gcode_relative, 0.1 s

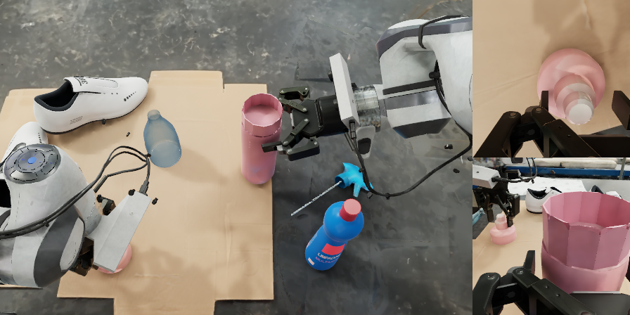R 557 -79 193, 2 97 -24, 100 -2 0, 88. L 383 247 60, -2 2 -100, -91 40 2, 68. Camera 125 0 855, 49 -4 -87, -8 -100 0

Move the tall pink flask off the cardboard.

T1 G91 G1 X-1.3 Y0.1 Z-0.1 A0.0 B-0.1 C0.2 S88.2
T2 G91 G1 X0.0 Y0.0 Z0.0 A0.2 B-0.1 C0.0 S68.0
